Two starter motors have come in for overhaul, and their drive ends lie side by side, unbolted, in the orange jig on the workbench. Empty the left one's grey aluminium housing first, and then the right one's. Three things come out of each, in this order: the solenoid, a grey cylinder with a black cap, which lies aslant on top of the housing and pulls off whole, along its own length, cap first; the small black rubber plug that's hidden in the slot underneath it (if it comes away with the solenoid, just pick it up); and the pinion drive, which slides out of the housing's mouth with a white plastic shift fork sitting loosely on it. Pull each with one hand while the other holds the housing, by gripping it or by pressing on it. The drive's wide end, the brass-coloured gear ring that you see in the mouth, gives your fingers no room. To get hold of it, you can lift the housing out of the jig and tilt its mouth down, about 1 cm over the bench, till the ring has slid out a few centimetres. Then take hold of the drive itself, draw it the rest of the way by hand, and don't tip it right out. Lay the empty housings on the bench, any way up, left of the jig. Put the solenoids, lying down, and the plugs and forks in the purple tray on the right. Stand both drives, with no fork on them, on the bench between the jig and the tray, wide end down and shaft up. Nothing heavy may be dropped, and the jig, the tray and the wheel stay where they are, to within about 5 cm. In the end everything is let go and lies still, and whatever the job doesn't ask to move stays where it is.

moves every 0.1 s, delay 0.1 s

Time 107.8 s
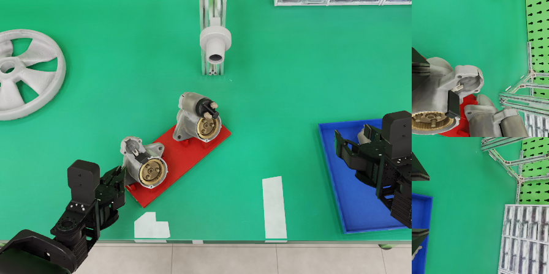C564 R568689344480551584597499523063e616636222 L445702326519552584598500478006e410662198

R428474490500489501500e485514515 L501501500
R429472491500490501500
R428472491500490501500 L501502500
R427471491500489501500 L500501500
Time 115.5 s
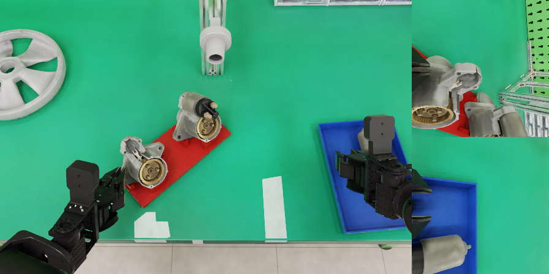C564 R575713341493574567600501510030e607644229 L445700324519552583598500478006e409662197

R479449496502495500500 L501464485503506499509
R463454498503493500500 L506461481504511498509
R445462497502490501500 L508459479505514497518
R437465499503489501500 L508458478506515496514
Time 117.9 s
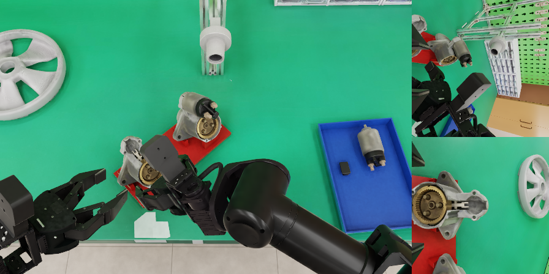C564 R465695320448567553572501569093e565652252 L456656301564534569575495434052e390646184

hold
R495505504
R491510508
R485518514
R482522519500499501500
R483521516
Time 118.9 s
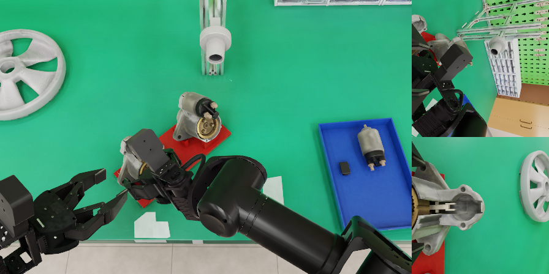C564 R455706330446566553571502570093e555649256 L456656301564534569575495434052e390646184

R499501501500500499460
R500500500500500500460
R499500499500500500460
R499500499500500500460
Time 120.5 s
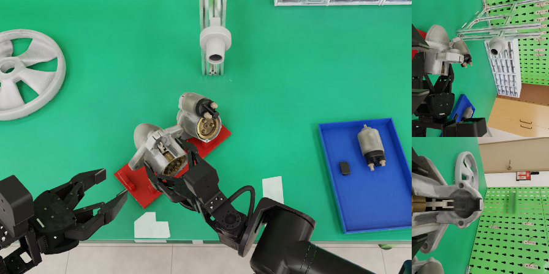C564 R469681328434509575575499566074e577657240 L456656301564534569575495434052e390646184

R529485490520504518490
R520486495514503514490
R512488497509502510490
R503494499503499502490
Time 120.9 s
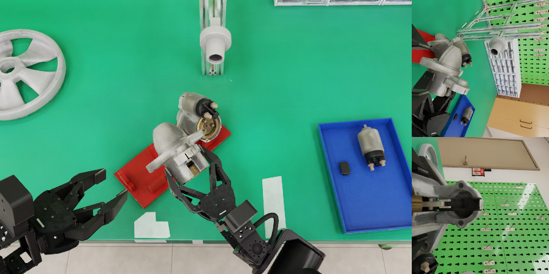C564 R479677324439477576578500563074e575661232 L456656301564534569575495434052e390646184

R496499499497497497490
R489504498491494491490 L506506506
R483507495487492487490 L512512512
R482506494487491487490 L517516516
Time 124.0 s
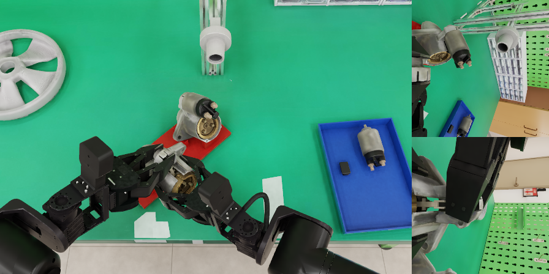C564 R471688320426520565566501575074e585654239 L475672323564535569575493434028e400658209

L500499499500500500474
hold
hold
hold
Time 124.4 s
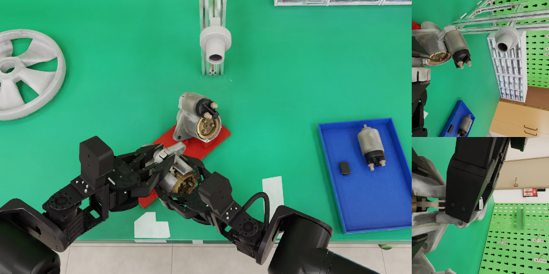C564 R471688320426520564566501575074e585654239 L475672323564535569575493434028e400658209

hold
R500501500500500500514
R500501500500500500509
R500501500500500500507
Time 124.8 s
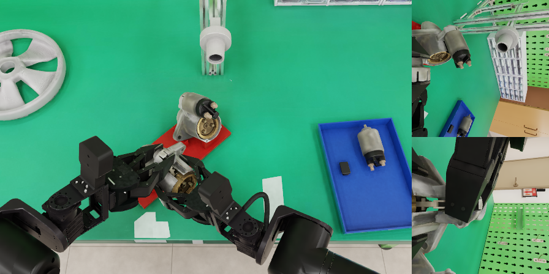C564 R470686321426518565566501575078e584654239 L475673322563536569575493434028e400658209

R503510498 L501493503
R503510498 L501493503
R503508498 L501494503
R502506498 L500496502
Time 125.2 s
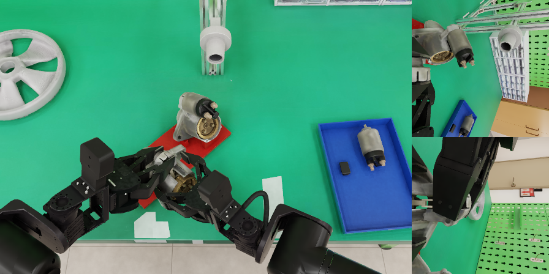C564 R470686321426518565566501575082e584654239 L475673322564536568575493434028e400658208

R506504494498500502500 L500497501
R510503490497501504500
R517502484496501507500
R521501481495502509500
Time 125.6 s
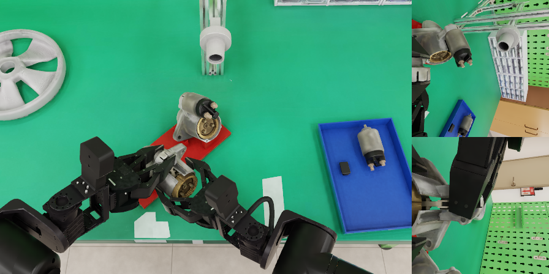C564 R473688318426517565566505575082e587655236 L475672322564535569575493434028e400657209

R519504483495502507500
R514503486497501505500
R507500493499500503500
R503500498
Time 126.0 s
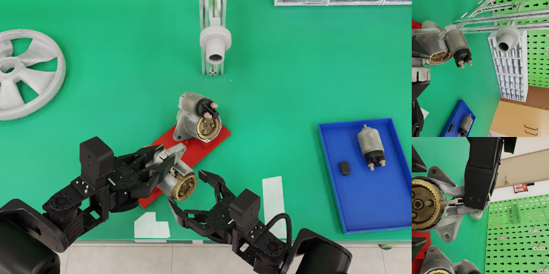C564 R480689312426514565567515573082e592655230 L475672323564535569575493434028e400657209

hold
hold
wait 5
R500497500499500501500
R500495500
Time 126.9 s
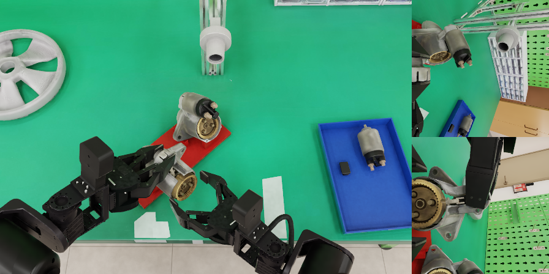C564 R480688312425514565567516573082e592655230 L475672323564535569575493434028e400658209

R500496500499499500460
R500499500500499500460
R501498502501500500460
R500499501500500500460
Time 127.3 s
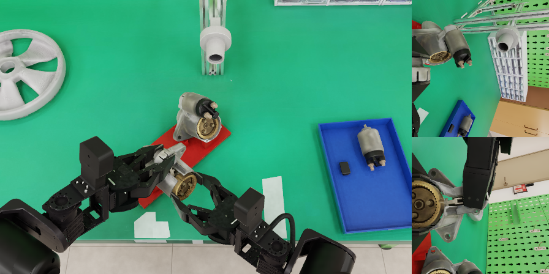C564 R480687312425514564566517573061e593654230 L475672323564535569575493434028e400658209

R500499501500500500460
R500499501500500500460
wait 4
R504499497
R507499494
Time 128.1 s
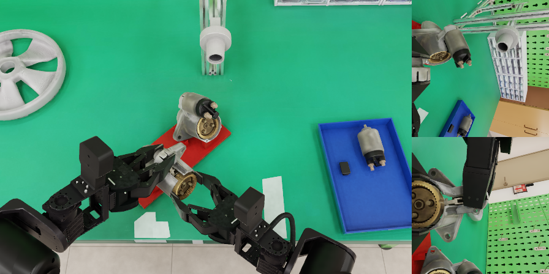C564 R480687312425514564566517573061e593654230 L475672323564535569575493434028e400658209

R509499491
R509499490
R510498489502501502490
R511497488503501503490
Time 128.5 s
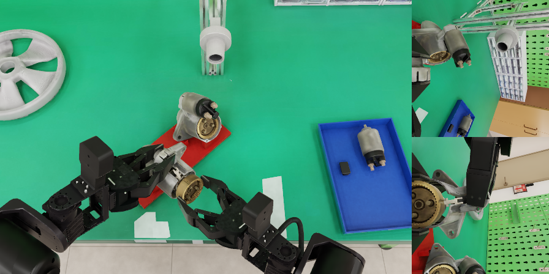C564 R484687309425514565566517573061e597653228 L475672323564535569575493434028e400657209

R512497486505501505490 L493502506
R513496485507501507490 L486502512
R509498488506501508490 L474503522
R506499492506501507490 L467504528
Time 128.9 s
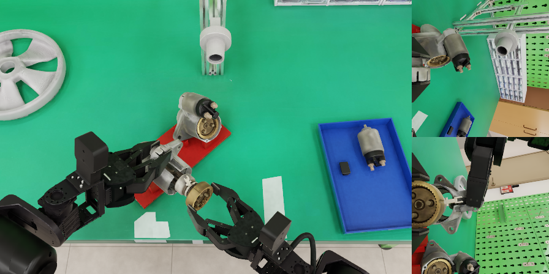C564 R489685305425503567566516573061e598654223 L472672326564534568575493434028e399657211

R502495496507500508490 L459506533497498504490
R500493498507500508490 L457508533494497507490
R499493499507500508490 L450509536491495511490
R498493499507500509490 L444511538488493514490
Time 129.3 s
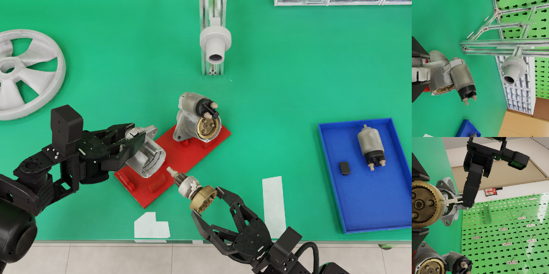C564 R491684303426489566565515575061e594657220 L456675338560543568577493436028e396652220

R499493500507500508490 L441512540487493516490
R499493500507500508490 L442511540488493516490
R499493500507500508490 L442511540487493516490
R498494500507501509490 L443512539487493516490
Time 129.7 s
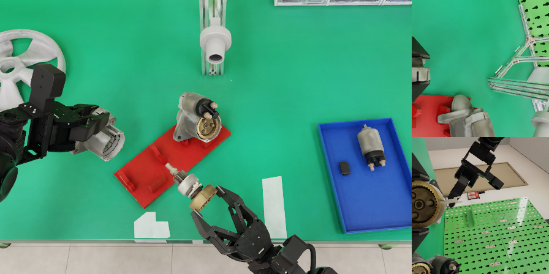C564 R491681303428474564563515577061e587661219 L433682352542566562583499445028e394643237

R499493500506501508490 L453517532490494513490
R498494500506500507490 L465523524492495510490
R499495500504500505490 L483535511495498505490
R499497501 L493539503498499502490
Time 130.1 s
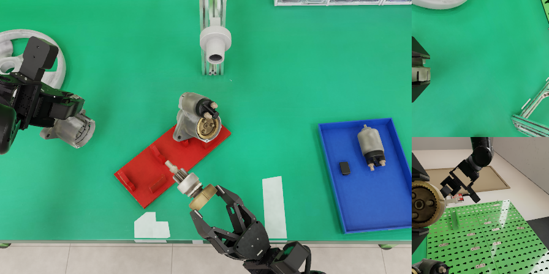C564 R491680303431462562561515578061e579664220 L416690364526579556587506450028e398634252

R500496501 L497534497
R500497500 L497528495497499501490
R499496500 L497515497498499501524
R499496500 L497508497499499501524
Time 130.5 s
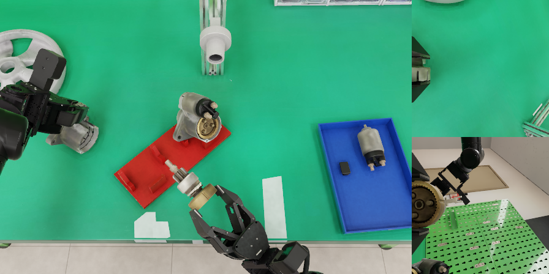C564 R490680303431462562561515577061e577665220 L416700365526580555587506451028e401636254

R499497500 L497505497499500501521
R500498500 L497506496498500500506
L495508495
L496507495
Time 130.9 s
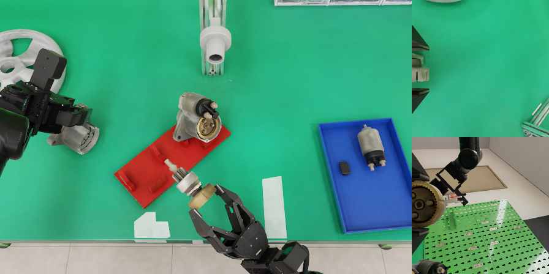C564 R490679303432461561561515578061e577665220 L416700365526579555587506451050e401636254

L498505496
L498504497
L498502498
L498502499
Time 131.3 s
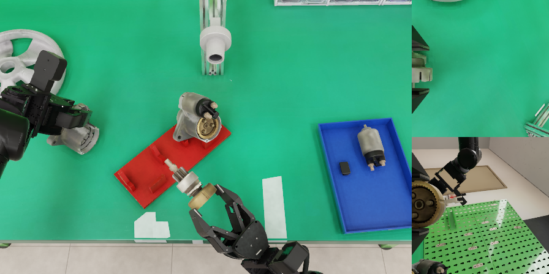C564 R490679303432461562561515578061e577665220 L416701364526580554587506451050e401636254

hold
hold
hold
hold
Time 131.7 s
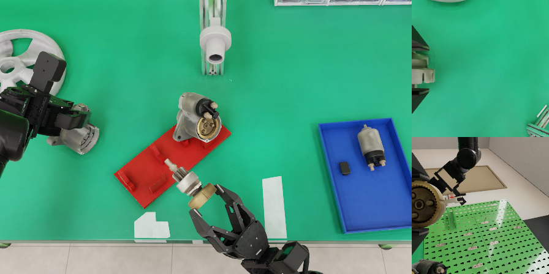C564 R490679303432461561561515578061e577665220 L415702364525580554587505451050e401636253

L498491494
L495482488
L496470476499498496500
L501463466498497491500
L520465455495495480500
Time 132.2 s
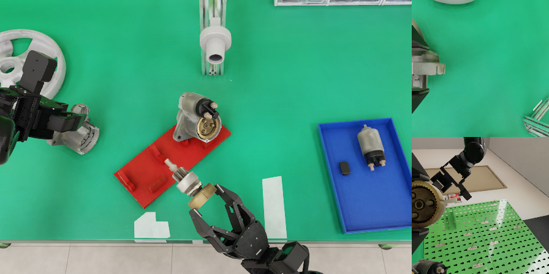C564 R490679303432461561561515578061e577665220 L415693357528580553588501452050e396636248

L536472447492493470500
L542477445491492466500
L542478444490491466500
L543478444490490465505
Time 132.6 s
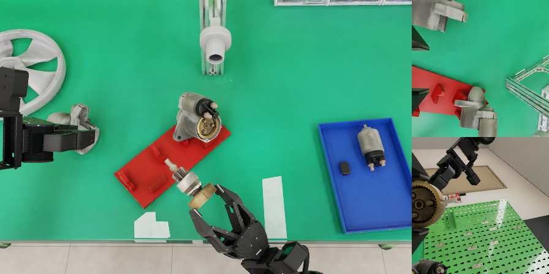C564 R490679303432461561561515578061e577665220 L431681336555569548583459462050e394645235

L543477446491490465505e531538461
L541478446490490465505
L542478441488490463500e529529440
L544485448488490465500e530525437
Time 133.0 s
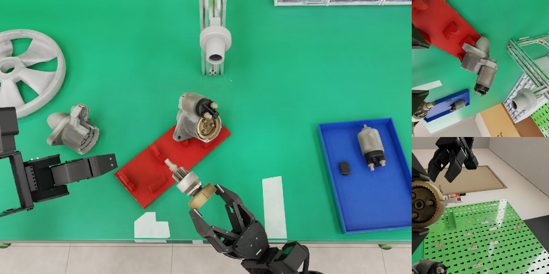C564 R490679303432461561561515578061e577665220 L449671316576544548560423476055e406658221

L544494457489491470500e530519438
L532511479493496486500
L523512498498500496500
L511505504e499500499
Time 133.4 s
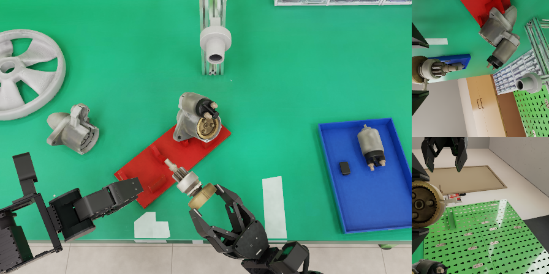C564 R490679303432461561561515578061e577665220 L463670305582525552534407490055e415665204

L504499502e493498498
hold
hold
hold
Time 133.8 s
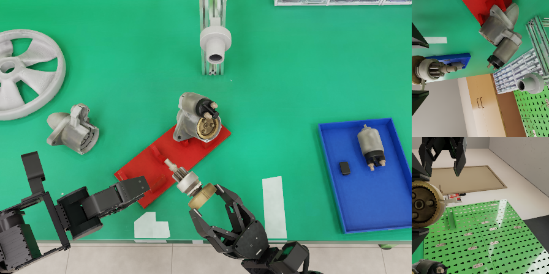C564 R490679303432461561561515578061e577665220 L465670305582524551533406490055e415665205

hold
L507502504499500499500
L513504509498501499500
L524506516498501498495e495498513
L530507521498501498495e495498516
L529509515
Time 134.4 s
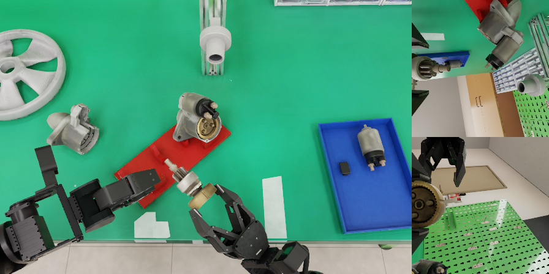C564 R490679303432461561561515578061e577665220 L471672310583523551531405492053e415665208

L524505513
L518502511
L515502509e498499507
L508500505500500499460e492497503
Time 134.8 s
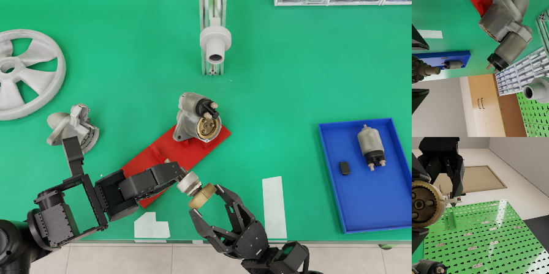C564 R490679303432461561561515578061e577665220 L480674315584523550531405493051e417665212

L502501500500501500460
L500500500500500500461
L500500501500500500474
L500500501500500500474
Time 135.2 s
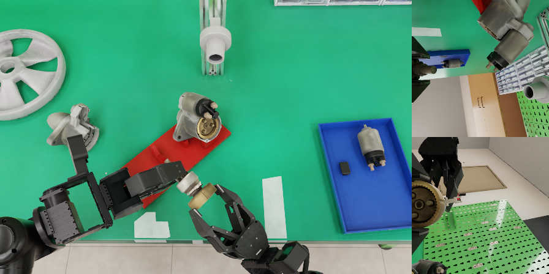C564 R490679303432461561561515578061e577665220 L481675316584523549530405493028e415664213

L500500500500500500474
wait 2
R500500500500500499514
R500500500500500499513
R500500500500500500511
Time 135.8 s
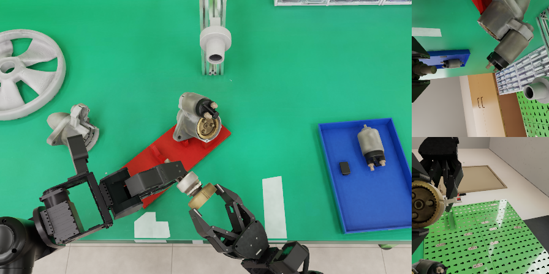C564 R490678303432460561561515578065e577665220 L481675316584524549531405493028e415664213

R500504499 L501496500
R499504499 L501497500
R499503499 L500497500
R500502499 L500498501
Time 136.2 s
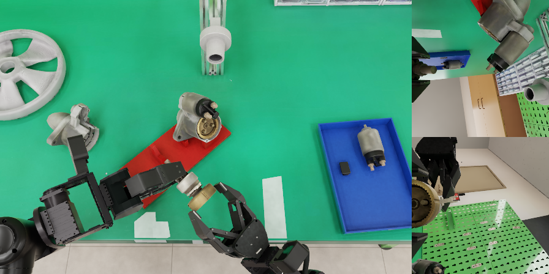C564 R490678303432460561561514578072e577665220 L481675316584524549531405493028e415664213

R503494495
R507486492
R510478491499500497490
R510474491498500495490
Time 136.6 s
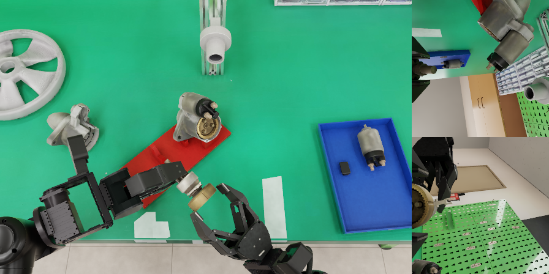C564 R492675302432462562562514577071e582663219 L481675316584523549531405493028e415664213

R503479497497500490478
R494488504496500485483
R491489508496500483474
R490488509496501482482
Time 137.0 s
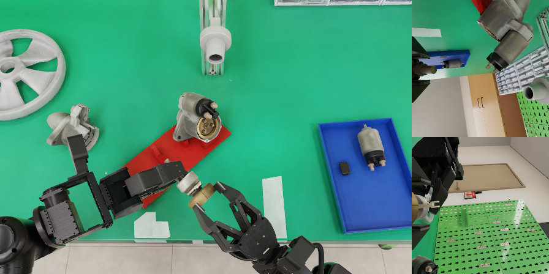C564 R491670302427478565565509576048e596656219 L481675316584523549531405493028e415664213

R491489507498500485481
R492489506499500489489
R497494504499500495467
R499494500500499499471
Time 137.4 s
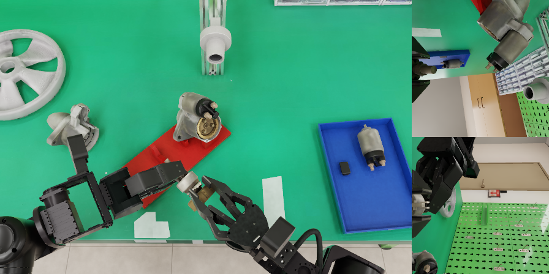C564 R488668305425496566566499575023e603650223 L481675316584523549531405493028e415664213

R500499500500500500483
R500499500500500500492
R500499500500500500492
R500499500500500500492
R502490498
R504481496
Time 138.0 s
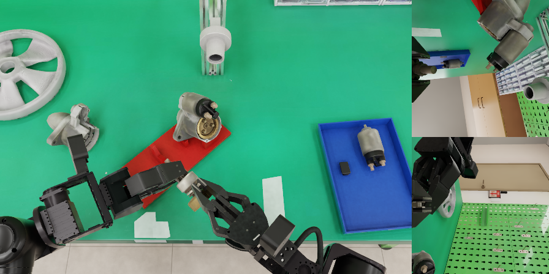C564 R488667304425496566566499575008e604649224 L481675316584523549531405493028e415664213

R514477498499501499492
R522477501497503499492 L499502501
R544489509491507495492 Le492497499
R559498514486510492492 Le491497499
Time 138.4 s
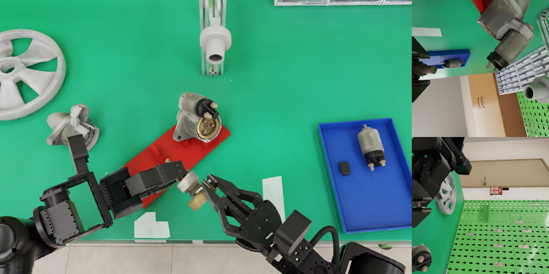C564 R495660304427502568568502573008e611641223 L481675316584523550531405493028e415664213

R569500518485511490492 L510502497504502504490
R571500517485511490492 L519504498509502507490
R571501520485512490492 L537504500517503514490
R569502522485512490492 L549505500522504519490
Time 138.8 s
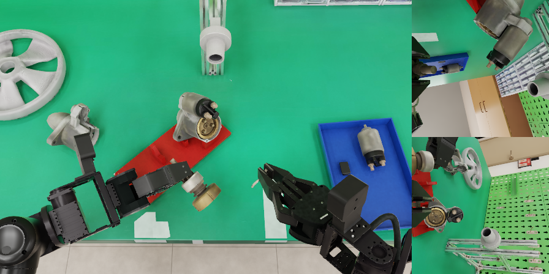C564 R522662310440528575580510560008e624623219 L485677317582527551540410483028e415664213

R563506527485511490492 L561502498526507521490
R560511532485511490492 L565502499528507523490e506500513
R554517540485512490492 L565503502527508522490e507499522
R549521545485513490492 L561506505525508521490
